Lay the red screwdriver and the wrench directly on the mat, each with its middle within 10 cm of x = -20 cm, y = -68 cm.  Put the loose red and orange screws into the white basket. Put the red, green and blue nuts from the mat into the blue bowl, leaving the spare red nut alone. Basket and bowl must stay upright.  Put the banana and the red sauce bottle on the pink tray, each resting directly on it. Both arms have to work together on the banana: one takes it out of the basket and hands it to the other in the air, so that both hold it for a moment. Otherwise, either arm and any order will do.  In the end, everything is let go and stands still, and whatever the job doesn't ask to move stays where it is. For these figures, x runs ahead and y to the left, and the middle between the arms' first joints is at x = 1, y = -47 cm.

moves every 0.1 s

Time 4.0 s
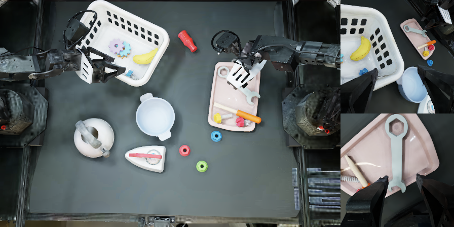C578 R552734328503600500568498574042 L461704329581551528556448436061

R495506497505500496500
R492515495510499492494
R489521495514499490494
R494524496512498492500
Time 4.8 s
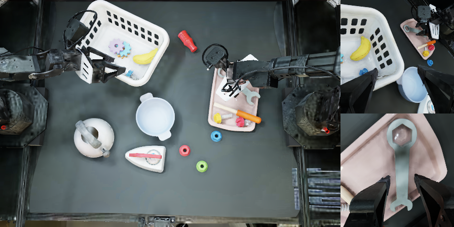C578 R551746327517597517566476571029 L461704329581551528556448436061

R502502500500500500463
R502500499500500500478
R502501499500501500481
R503500499500501500481
R502500499500500500481
R502500499
R503500499
R502500499
R503500499
R502500499
R502500499
hold
R502500499
hold
R502500499
R503501498
hold
R497491497500500501490
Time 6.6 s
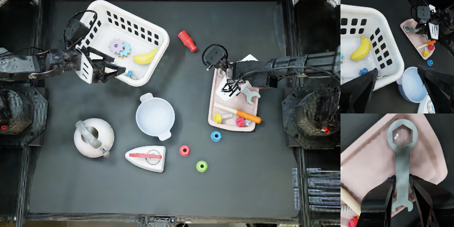C578 R551747327517597517566476571019 L461704329581551528556448436061

R493482495500499502490
R488466486500499504490
R486454477500499505490
R488452455498500505490
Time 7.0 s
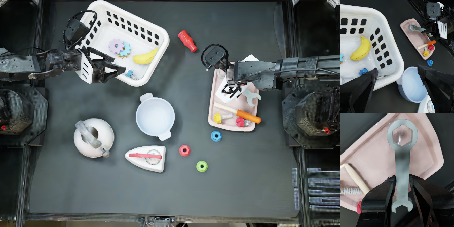C578 R549737322516597517566477571019 L461704329581551528556448436061

R490454440496501506490
R496472429495499506490
R501488425494500506490
R506505426495500505490
